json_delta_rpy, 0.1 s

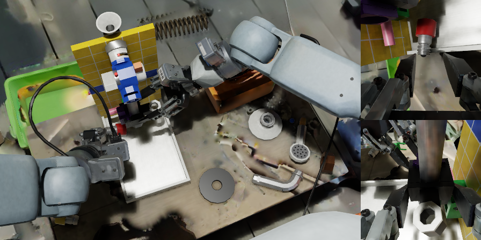R 489 -34 114, 6 86 -50, 100 -7 -1, 50. L 474 60 67, 51 -30 -81, -80 19 -57, 33. Camera 100 30 984, 35 -15 -92, -39 -92 0

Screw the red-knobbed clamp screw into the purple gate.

{"right": {"grip": 0.08}, "left": {"position": {"x": -0.4, "y": -1.5, "z": -1.1}, "rotation": {"roll": 1.6, "pitch": 3.7, "yaw": -0.3}}}
